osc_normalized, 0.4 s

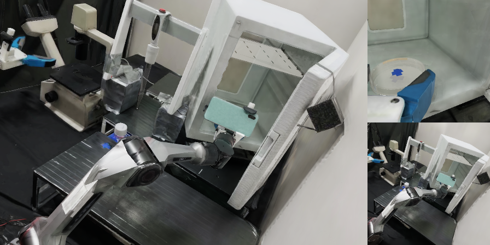R 678 -144 90, 98 12 -16, 12 -99 -1, 91. Camera -257 -303 631, 79 28 -54, 49 -82 29

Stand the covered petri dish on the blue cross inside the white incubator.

[-0.003, -0.013, 0.000, 0.000, 0.000, 0.000, 0.29]
